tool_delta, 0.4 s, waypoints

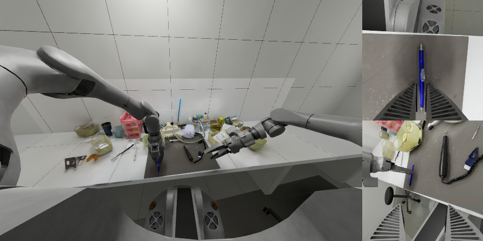R 168 451 428, -81 59 0, 57 78 25, 80. L -152 571 483, -1 100 5, -98 -1 -18, 16. Base. Camera 591, 0 47 89, 100 -1 0

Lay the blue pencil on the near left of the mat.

R500500500500500500501 L499496500501500500514 B500500500
